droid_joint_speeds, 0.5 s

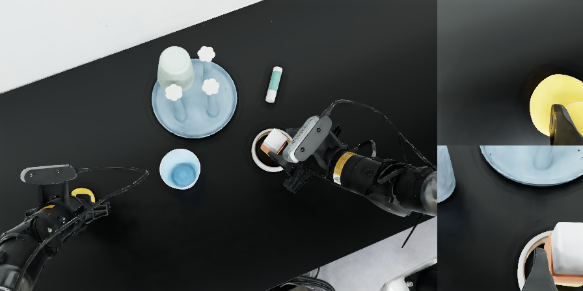R joints 14 102 -26 -22 -31 8, 337 -175 92, 64 33 -69, 46 -89 0, 49. L joints -8 119 -59 -14 15 22, 405 222 34, 33 -12 -94, -33 -95 0, 18. Camera 226 8 765, 23 -10 -97, -41 -91 0

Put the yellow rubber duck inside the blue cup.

[0.01, -0.16, -0.38, -0.55, 0.72, 1.01, 0.50, -0.10, -0.19, -0.14, 0.19, 0.35, -0.27, 0.86]
